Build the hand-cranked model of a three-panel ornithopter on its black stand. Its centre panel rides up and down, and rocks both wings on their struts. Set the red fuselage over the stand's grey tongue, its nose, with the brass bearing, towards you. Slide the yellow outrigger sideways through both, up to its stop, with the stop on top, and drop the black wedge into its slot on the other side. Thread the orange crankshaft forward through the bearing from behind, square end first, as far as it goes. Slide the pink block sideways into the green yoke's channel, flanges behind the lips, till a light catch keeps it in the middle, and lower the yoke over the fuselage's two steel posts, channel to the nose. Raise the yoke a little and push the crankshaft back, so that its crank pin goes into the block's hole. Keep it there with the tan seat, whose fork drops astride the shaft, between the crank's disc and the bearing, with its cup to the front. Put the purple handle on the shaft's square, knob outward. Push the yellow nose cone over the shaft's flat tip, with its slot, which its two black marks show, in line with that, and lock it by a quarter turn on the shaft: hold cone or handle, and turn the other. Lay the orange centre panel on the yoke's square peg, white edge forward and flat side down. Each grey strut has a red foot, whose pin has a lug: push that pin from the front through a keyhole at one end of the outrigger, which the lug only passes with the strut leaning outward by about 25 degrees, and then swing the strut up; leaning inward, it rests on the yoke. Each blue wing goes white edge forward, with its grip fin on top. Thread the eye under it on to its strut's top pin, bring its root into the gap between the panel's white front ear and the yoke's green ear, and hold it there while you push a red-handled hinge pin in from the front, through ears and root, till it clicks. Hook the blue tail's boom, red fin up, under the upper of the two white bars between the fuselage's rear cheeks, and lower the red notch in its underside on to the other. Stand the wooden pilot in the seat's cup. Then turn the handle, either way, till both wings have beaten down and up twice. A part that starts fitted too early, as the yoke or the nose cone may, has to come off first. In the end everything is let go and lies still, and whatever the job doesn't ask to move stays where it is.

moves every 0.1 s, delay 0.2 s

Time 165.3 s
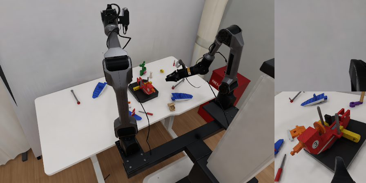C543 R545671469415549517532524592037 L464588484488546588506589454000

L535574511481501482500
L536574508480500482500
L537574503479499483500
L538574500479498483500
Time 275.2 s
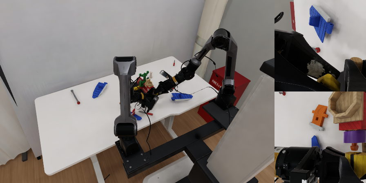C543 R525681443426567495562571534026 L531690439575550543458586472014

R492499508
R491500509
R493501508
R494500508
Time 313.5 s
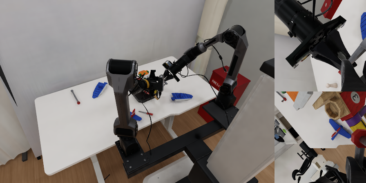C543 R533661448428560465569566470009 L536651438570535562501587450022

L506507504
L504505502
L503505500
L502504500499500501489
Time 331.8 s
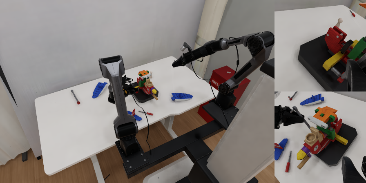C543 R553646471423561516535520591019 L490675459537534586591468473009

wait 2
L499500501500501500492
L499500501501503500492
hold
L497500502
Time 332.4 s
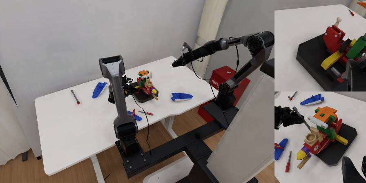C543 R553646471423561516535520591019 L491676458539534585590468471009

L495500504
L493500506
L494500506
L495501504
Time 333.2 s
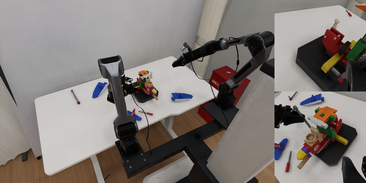C543 R553646471423561516535520591019 L490675460540533585590469469009

L496504503
L495504504
L495503504
L494503504
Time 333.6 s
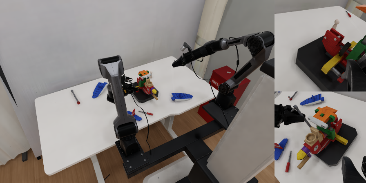C543 R553646471423561516535520591019 L490675460541532585590469469009

L493503506
L491504508
L491504508
L491504507
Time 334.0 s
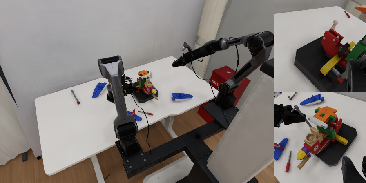C543 R553646471423561516535520591019 L491674461543532585589467468009

L491504506498498502492
L490504505498497502492
L490505505498497503492
L491504504499497503492
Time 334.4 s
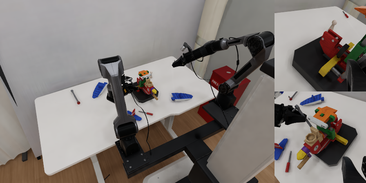C543 R553646471423561516535520591019 L491674461544532584588466467009

L491504504499498503492
L492503504499498502492
L492502503500498502492
L492501503
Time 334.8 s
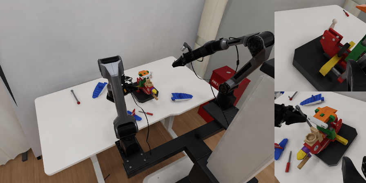C543 R553646471423561516535520591019 L491675461544533583588467467009

L493500503501497501492
L493500503
L494499502
L494499502
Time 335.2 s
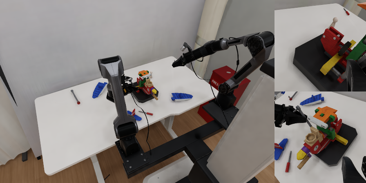C543 R553646471423561516535520591019 L491676461544534583588466467008

L494499502
L494498502
L494498502
L494498502
L494498502
L494498502
L494498502
L496498498
L499499494
L501499492
L504498491
L506496491
L509495490
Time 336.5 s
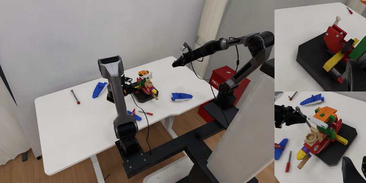C543 R553646471423561516535520591019 L489677460540535585590468470009

L511494489501502498492
L511494491501503498492
L510493493501503497492
L510493495501503497492
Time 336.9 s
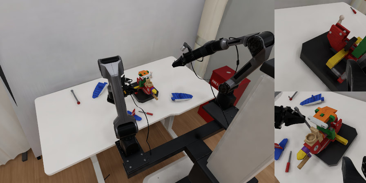C543 R553646471423561516535520591019 L488677460538536585591470472009

L509493496501503497492
L509493496501503497492
L509494496501503497492
L509494496501503497492
L509493496501503497492
L510493496501503497492
L509494496501503497492
L509494496501503497492
L509495497501503498492
L508496497501503498492
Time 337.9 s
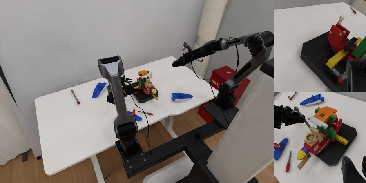C543 R553646471423561516535520591019 L488677459538535586591469472009

L507499497
L505500497
L504501497
L503501497
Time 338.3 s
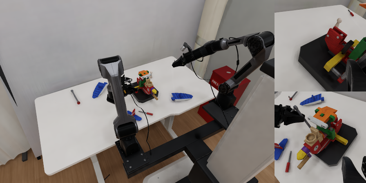C543 R553646471423561516535520591019 L489675460539533586590469470009

L502501498
L502500499
hold
hold
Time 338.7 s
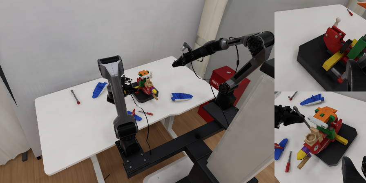C543 R553646471423561516535520591019 L489676459540534585590469470009

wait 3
L501500501
hold
hold
L500500501501499499492
L498499502
L499499502
L499499503
L498499504
L498499504
L497499505
L497499505
L497499505
L497500505
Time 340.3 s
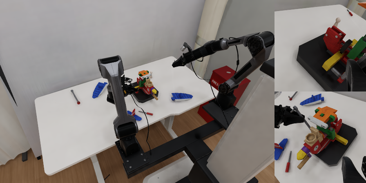C543 R553646471423561516535520591019 L489675459540533585590468470009

L496500505
L496501505
L495501507
L493500509
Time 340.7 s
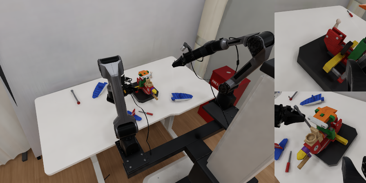C543 R553646471423561516535520591019 L489675460540533586590468470009

L493500508
L493500507
L494500507
L495500507
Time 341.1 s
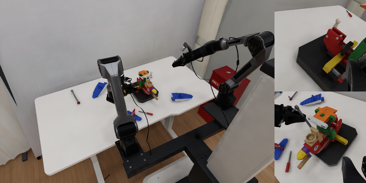C543 R553646471423561516535520591019 L489676461541533585589466470009

L495499506
L496499505
L497500503
hold
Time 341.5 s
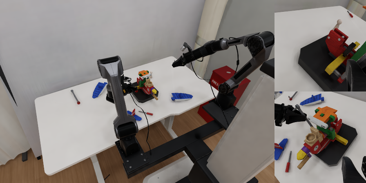C543 R553646471423561516535520591019 L488675462540532585590467470009

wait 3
L498501502
L497500505
L497500505
L497500506
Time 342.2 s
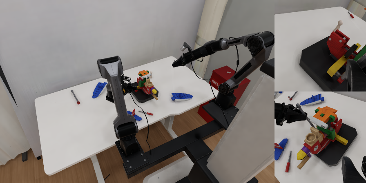C543 R553646471423561516535520591019 L488675463540532586590468470009

L496501506
L497501505
L498501502
L499500502
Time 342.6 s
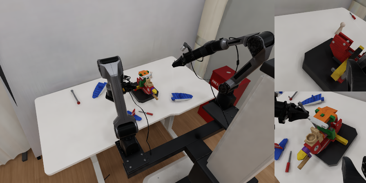C543 R553646471423561516535520591019 L487675465540533586590468470009

L499500501
hold
hold
hold
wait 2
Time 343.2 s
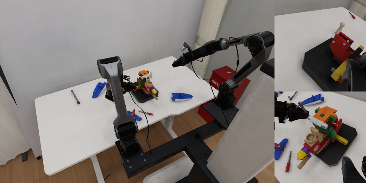C543 R553646471423561516535520591019 L487675465540533586590467470009

hold
L503500502498500505492
L507500503495500509492
L511499505492500515492
L513498506490500518492
L513499507489500519492
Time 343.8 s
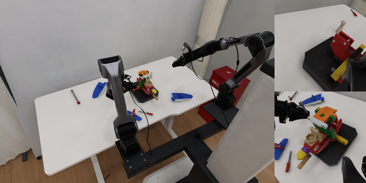C543 R553646471423561516535520591019 L488675466538539584592473471009

L513499507489500519492
L512500506490500518492
L511501505491500516492
L509501504493500514492
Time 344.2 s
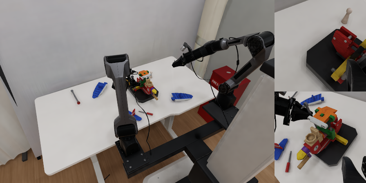C543 R553646471423561516535520591019 L492675468528556578596489473009

L508501504493499512492
L507502503493500512492
L505502502495500510492
L504502501496500508492
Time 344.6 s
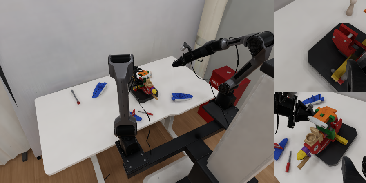C543 R553646471423561516535520591019 L495675470519565573596501474009

L503502501496500507492
L502501500497500505492
L500501499498500503492
hold
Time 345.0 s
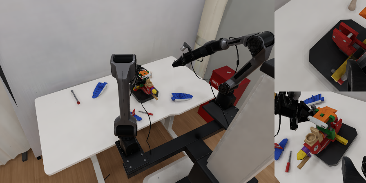C543 R553646471423561516535520591019 L496675471514569571596507474009

hold
hold
hold
hold
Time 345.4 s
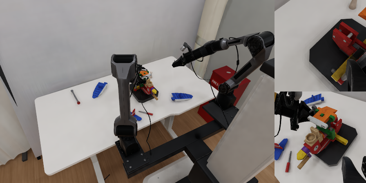C543 R553646471423561516535520591019 L496675471514569571596508474009

hold
hold
L499501499500500501514
L499501499500500501509
